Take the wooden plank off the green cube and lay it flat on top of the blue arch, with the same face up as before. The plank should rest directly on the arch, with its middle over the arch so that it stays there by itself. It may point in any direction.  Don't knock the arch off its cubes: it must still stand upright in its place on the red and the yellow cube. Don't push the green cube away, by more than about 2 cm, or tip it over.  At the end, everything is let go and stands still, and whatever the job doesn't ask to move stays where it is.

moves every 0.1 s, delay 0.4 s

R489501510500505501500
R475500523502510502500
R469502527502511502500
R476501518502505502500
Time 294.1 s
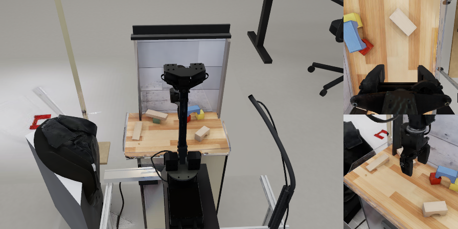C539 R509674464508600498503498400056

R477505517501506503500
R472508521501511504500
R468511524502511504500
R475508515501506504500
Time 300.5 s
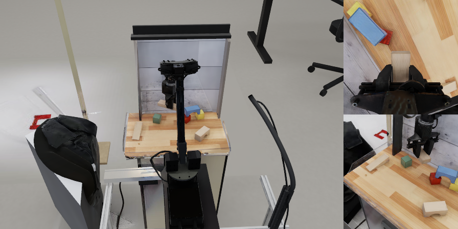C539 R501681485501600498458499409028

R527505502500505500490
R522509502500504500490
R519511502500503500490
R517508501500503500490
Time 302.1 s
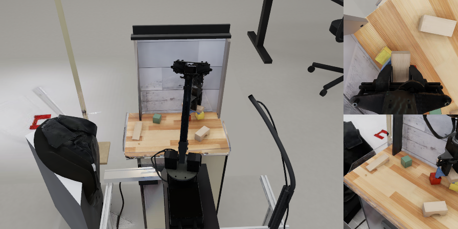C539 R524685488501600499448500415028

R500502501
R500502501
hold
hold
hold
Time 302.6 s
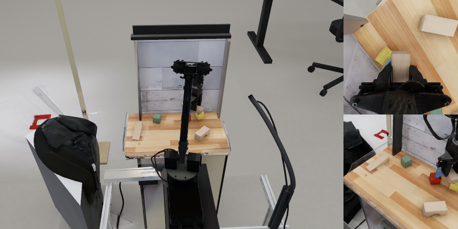C539 R524686488501600499448500415028

R500500500500500500518
R500500499500500500518
R500500500500500500514
hold
hold
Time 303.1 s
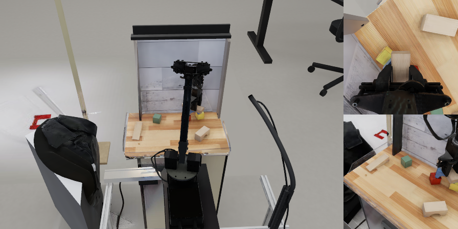C539 R524686488501600500448500415029

hold
hold
R500485499500500500512
R499470498500500500512
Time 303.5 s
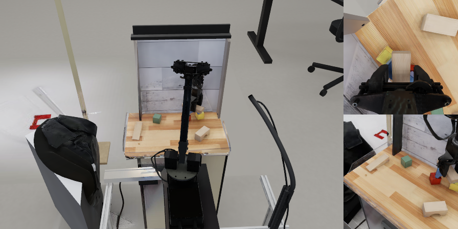C539 R524686489501600500448501415044

R498465492500500500507
R496463488
R494472480
R492483477
R493491477
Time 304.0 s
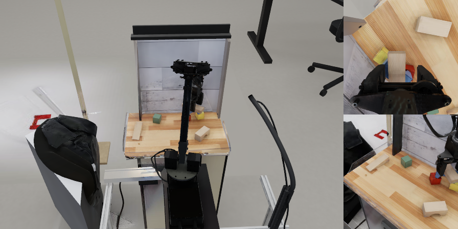C539 R523682486500600497448498415055

R496494487
R496496490
R495498489
R495498490
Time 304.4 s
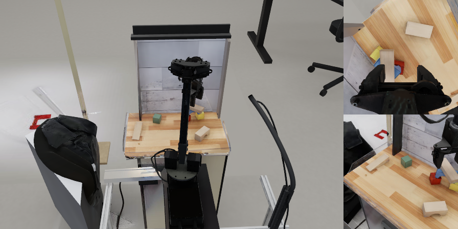C539 R522673480500600499448499415055

R496498492
R497498493
R497497493
R497497493
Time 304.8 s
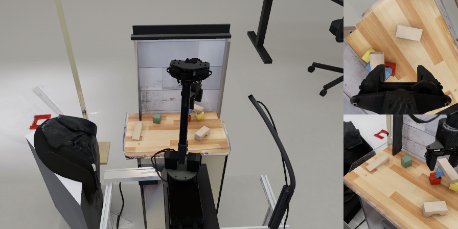C539 R521672475500600498448499414055

R496498494
R498498496
R498499498
hold
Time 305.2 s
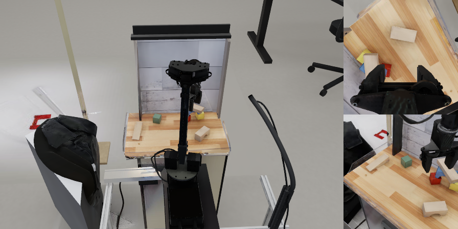C539 R520671472500600498448499414055

hold
R500498501
R500498501
hold
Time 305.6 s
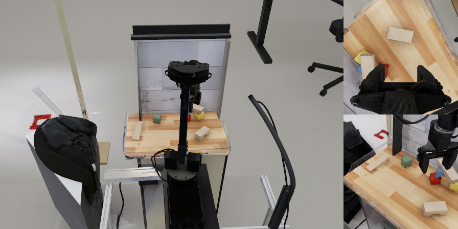C539 R519671470500600498448499414055

hold
hold
hold
hold
hold
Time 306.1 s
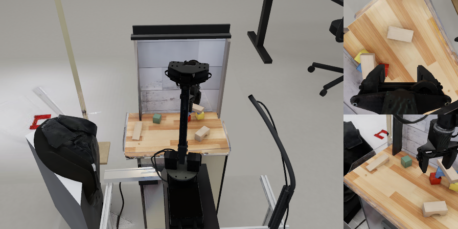C539 R519671470500600499448499414055

hold
hold
hold
hold
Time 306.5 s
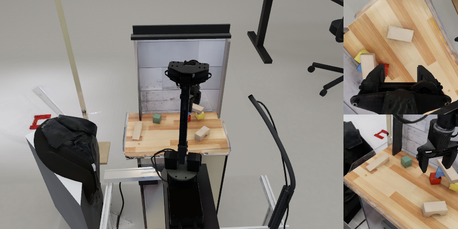C539 R519671470500600499448499414055

hold
hold
hold
hold
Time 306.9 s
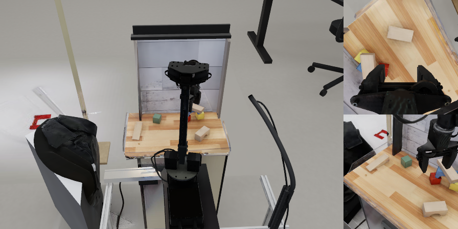C539 R519671470500600499448499414055

hold
hold
hold
hold
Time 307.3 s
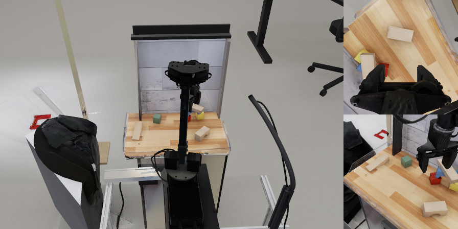C539 R519671470500600499448499414055

done
